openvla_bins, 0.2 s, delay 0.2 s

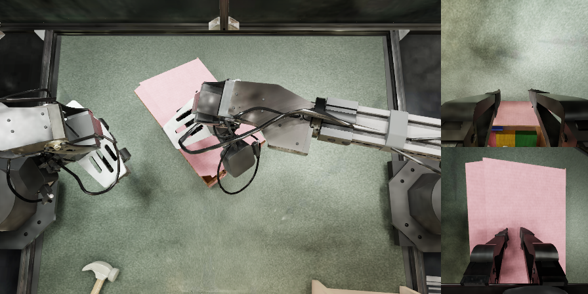R -53 -62 584, -30 -3 95, 80 -55 24, 16. L -196 8 585, 1 18 98, -63 -77 15, 33. Camera 712, 0 -18 -98

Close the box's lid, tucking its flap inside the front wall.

125 132 137 128 128 128 68 128 128 128 128 128 128 144
